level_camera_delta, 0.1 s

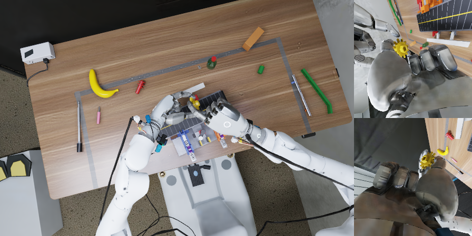R 77 796 123, -43 60 67, 57 76 -31, 69, tips -71 -126 231, -69 -208 231, -28 -145 132, -7 -147 129, 13 -153 122. L 65 818 128, 89 45 -3, -24 54 81, 49, tips -71 139 219, -74 204 221, -33 152 123, -12 154 120, 8 159 113. Camera 1133, 0 99 11, 100 0 0

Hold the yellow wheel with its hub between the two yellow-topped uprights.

R503499496499500499502t500500500i500500500 L500500500500500500488t500500500m500500500
